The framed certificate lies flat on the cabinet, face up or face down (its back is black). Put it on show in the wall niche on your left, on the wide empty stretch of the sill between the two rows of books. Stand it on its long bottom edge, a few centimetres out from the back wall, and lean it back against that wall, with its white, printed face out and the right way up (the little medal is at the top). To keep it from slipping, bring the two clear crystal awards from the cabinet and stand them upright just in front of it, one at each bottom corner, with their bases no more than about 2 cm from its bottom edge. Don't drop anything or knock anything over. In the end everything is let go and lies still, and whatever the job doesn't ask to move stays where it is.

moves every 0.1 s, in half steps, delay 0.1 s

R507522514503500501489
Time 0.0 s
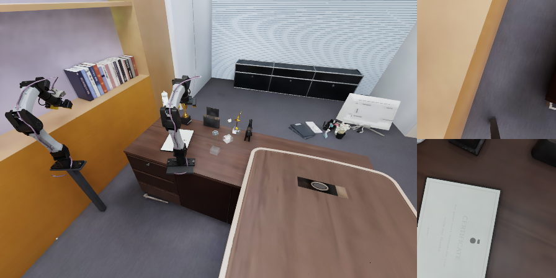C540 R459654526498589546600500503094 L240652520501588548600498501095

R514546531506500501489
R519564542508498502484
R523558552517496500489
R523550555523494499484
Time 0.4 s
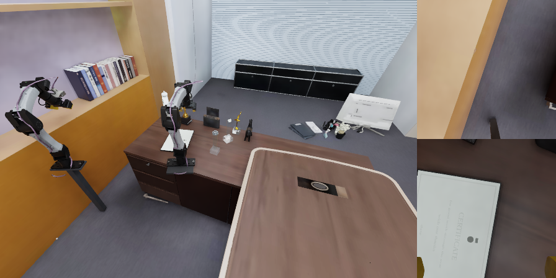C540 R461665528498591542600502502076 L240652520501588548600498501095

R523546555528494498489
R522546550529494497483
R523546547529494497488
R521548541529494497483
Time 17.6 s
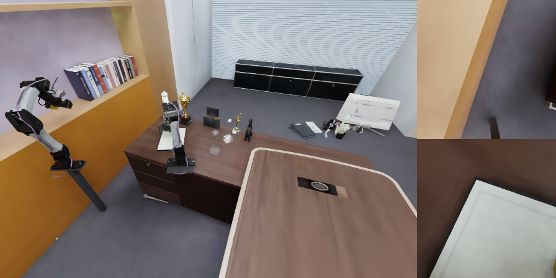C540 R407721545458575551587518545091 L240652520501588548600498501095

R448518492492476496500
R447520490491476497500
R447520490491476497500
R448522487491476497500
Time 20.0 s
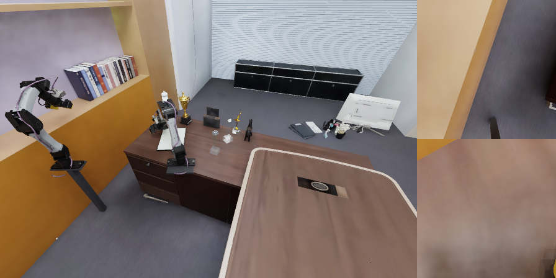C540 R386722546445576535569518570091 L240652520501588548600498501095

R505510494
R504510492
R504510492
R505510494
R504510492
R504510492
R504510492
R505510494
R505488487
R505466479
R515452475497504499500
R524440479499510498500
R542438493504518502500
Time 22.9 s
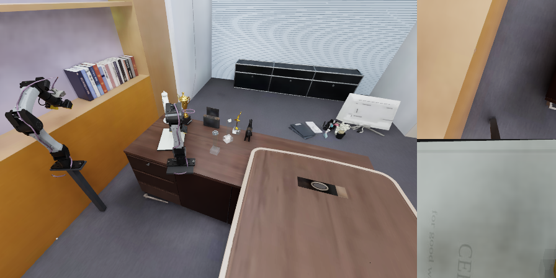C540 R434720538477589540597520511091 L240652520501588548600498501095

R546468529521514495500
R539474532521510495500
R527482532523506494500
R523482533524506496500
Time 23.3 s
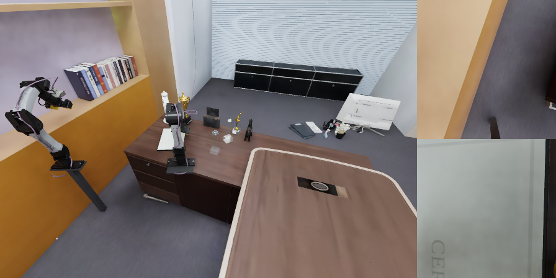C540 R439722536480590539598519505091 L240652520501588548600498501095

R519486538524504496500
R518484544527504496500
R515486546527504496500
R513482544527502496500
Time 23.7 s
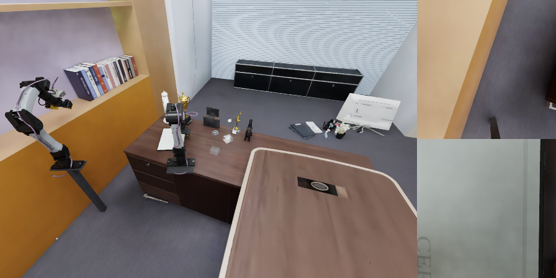C540 R440725536481590539598519504091 L240652520501588548600498501095

R514488539524502496500
R514494534519502496500
R513498530517502496500
R514498524517502496500
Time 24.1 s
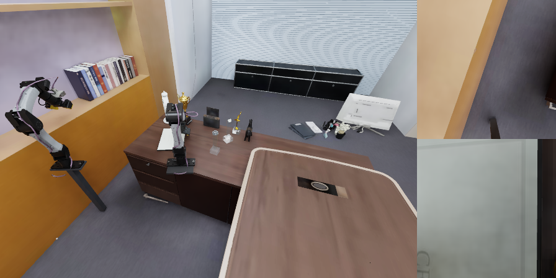C540 R440725538481588544598519505091 L240652520501588548600498501095

R515498519512504496500
R515498514511504498500
R513498513509502496500
R513498513509502496500
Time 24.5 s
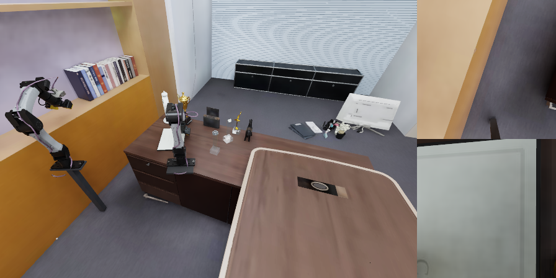C540 R440725540481587546598518505091 L240652520501588548600498501095

R513498513509502496500
R513498513509504496500
R513498513509504496500
R513498513509502496500
R512498511508502497500
R512498511508502497500
R512498511508502497500
R513498513508504497500
R505498511508502497500
R495498511508502497500
R488498511509502496500
R484498511508504497500
R471496510510500500500
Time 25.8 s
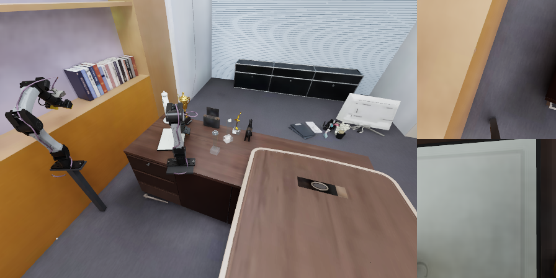C540 R440725540483587546599516505091 L240652520501588548600498501095

R461494510509494503500
R454494510508490504500
R452494511509488506500
R445492511510484508500
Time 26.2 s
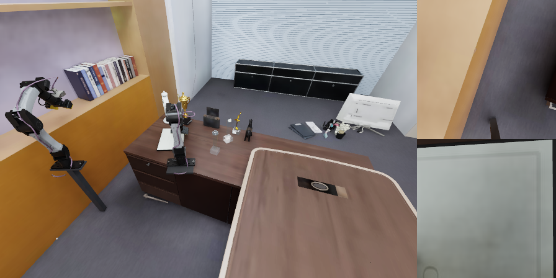C540 R436725540485587547599513507091 L240652520501588548600498501095

R440492512508482509500
R436492510508480512500
R434490509508478512500
R431490509509478513500
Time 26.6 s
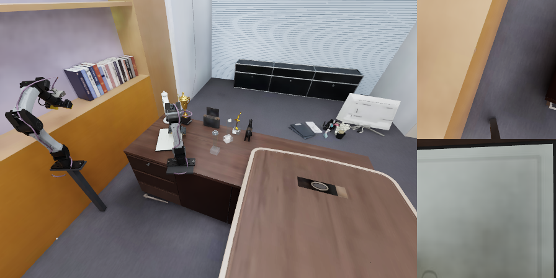C540 R431725541483586547598512513091 L240652520501588548600498501095

R429490510507476514500
R429490510509476516500
R429490510509476516500
R430490507509474516500
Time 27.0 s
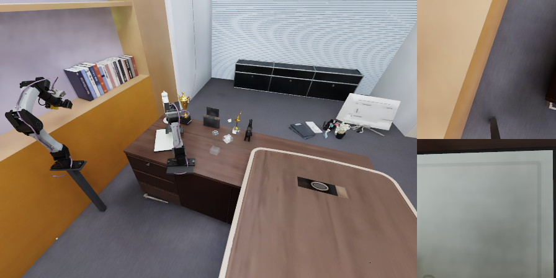C540 R424725542479585548597511521091 L240652520501588548600498501095

R427490507509474516500
R429490505507474514500
R427490504507472514500
R427490504506472515500
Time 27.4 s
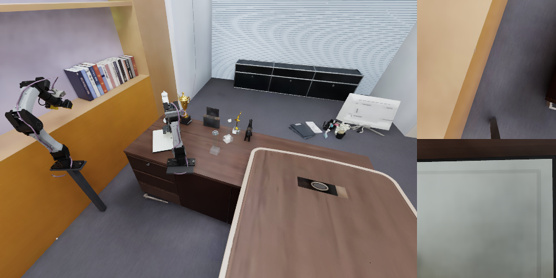C540 R418725543474584548595512530091 L240652520501588548600498501095

R429490505507472514500
R429490505507470514500
R430490504509470516500
R432490503509470516500
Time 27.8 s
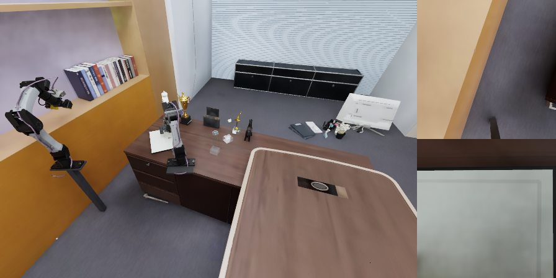C540 R410725544468582547591513540091 L240652520501588548600498501095

R431492502507470514500
R431492502505470514500
R431492502504470512500
R434492499502470511500
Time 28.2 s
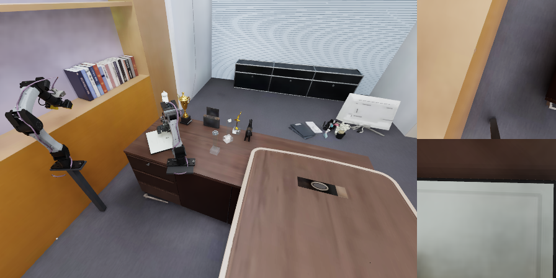C540 R403725545460580545586515550091 L240652520501588548600498501095

R434494497501470509500
R439494496501472509500
R445494494501474509500
R454496493500478507500
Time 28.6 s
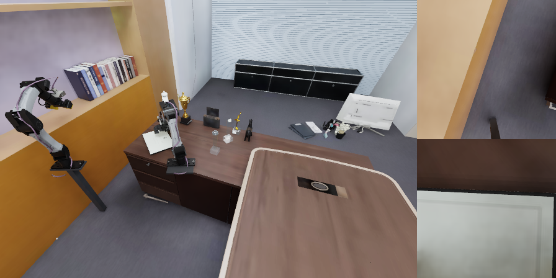C540 R396724546454579541580516558091 L240652520501588548600498501095

R464496491502482506500
R467496491502482506500
R467496491501482504500
R462496494500482507500
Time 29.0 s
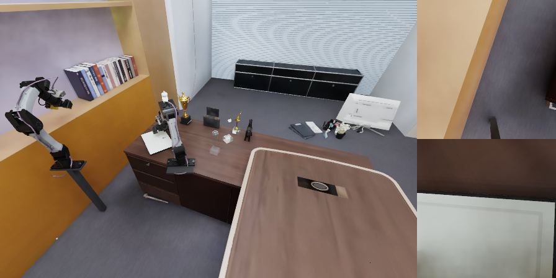C540 R393724546452579539577516562091 L240652520501588548600498501095

R461496493500482507500
R465496492500484507500
R472496490501486504500
R477496491501488504500
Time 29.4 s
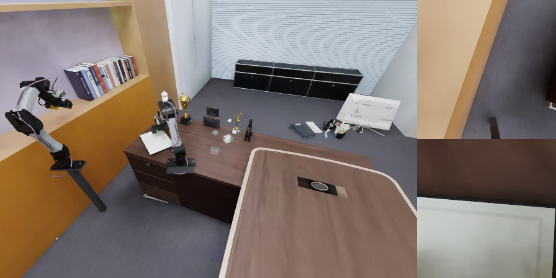C540 R390724547450579537574517565091 L240652520501588548600498501095

R480496492501490504500
R480496492499490506500
R480496492499492506500
R482496491499492506500
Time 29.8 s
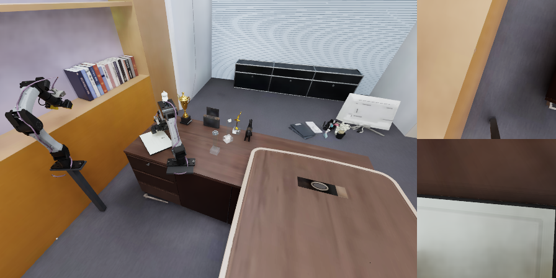C540 R389724547450579536573516566091 L240652520501588548600498501095

R483496492501492504500
R487496495501494504500
R489496495501496504500
R491496497
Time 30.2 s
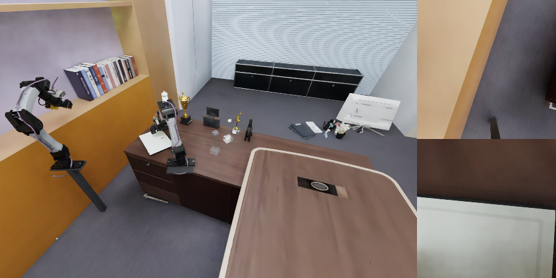C540 R388724546449578535572517568091 L240652520501588548600498501095

R493496497
R494496499
hold
hold
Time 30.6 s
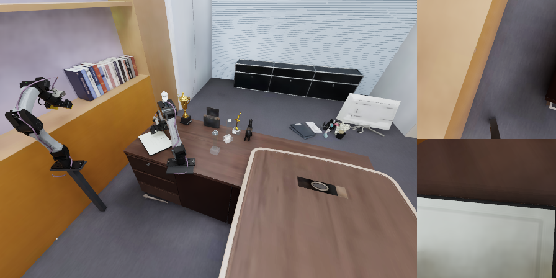C540 R387724545447578534570518569091 L240652520501588548600498501095

hold
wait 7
R489500498 L511508516504500492500
R475498495501504502500 L524518535510500483500
R464500491500502500500 L536526548515500475500
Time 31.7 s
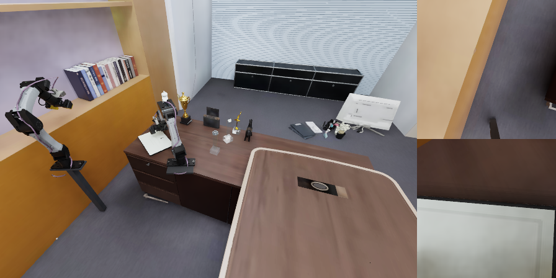C540 R386724545446577533570519569091 L240653521502588548600497501095

R463500492502500499500 L544524557518500470500
R466500497503496498500 L549514561522500468494
R466500497503494498500 L550508563525500469494
R465500495502490499500 L554508560523502467495
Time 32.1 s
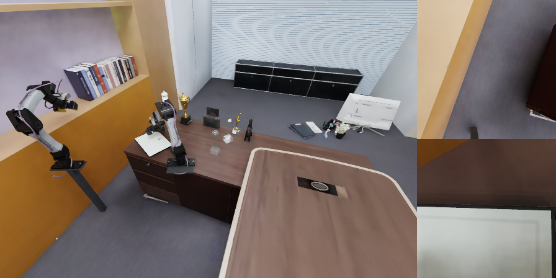C540 R379724542445577532568519571091 L246660527513585551599484502091

R463500492501488497500 L552508559523502467500
R463500489501486497500 L554508557522502465500
R462500487501484497500 L556508556519504465500
R464500483501482497500 L559508554519504465500
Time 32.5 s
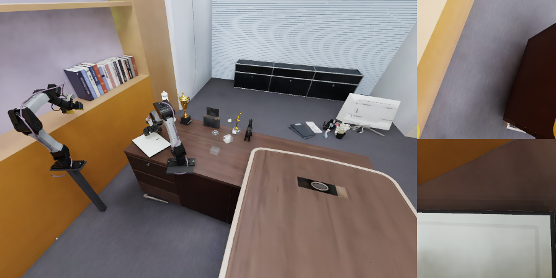C540 R373724539443577529563519575091 L253665534525579556595469501087

R464500483501482497500 L559512554518506463500
R465500481501482497500 L560518551516508463494
R463500482501480497500 L561518550514508464494
R464500479501480497500 L563518549513510462494
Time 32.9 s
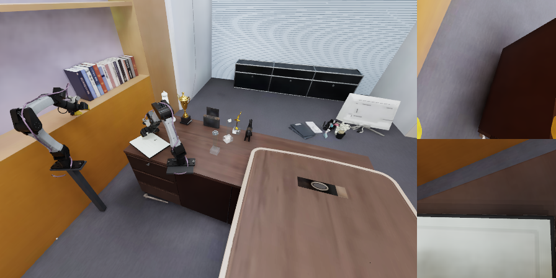C540 R367724536440576524557519580091 L260670540538571559589454497083

R464500479501480497500 L565518545511510463500
R465500478501480497500 L563518542511512463500
R464500476501480497500 L565518538510512462500
R466502475502480496500 L565518535508514463500
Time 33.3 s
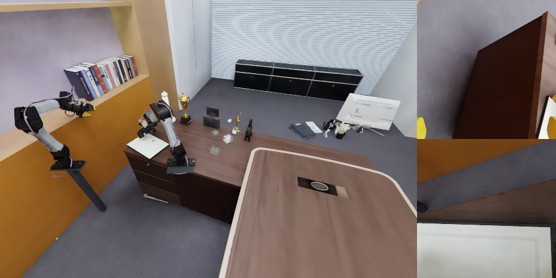C540 R361724533438576519550520584091 L269676545551563559580440494079

R467500477502480496500 L566518532508516463500
R485478486502484496500 L568518528507516464494
R502454496501490497500 L567520524506518462494
R518438502502494496500 L569520518504518463494
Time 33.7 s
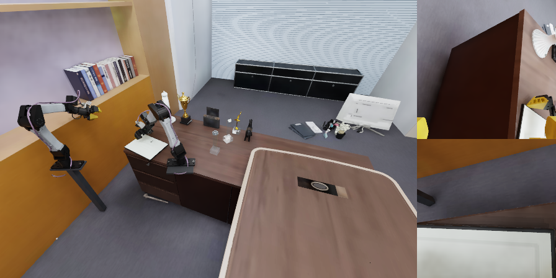C540 R357724528438577513543520588091 L278682549564553555569428490075

R525420505 L567518517504520463500
R537412501507500495500 L567518512502522464500
R545412498510502493500 L567518510502522464500
R556424490511502488500 L566520503501524466495
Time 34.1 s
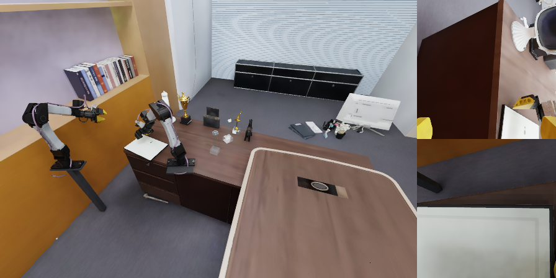C540 R361720523441581507542523588091 L287688550576543549555418488071

R572444485511504480500 L567522498499526467495
R585466475509504474500 L564522495499528467500
R591478474510506472500 L564522490497528468500
R593478473510504472500 L564524483496530469495
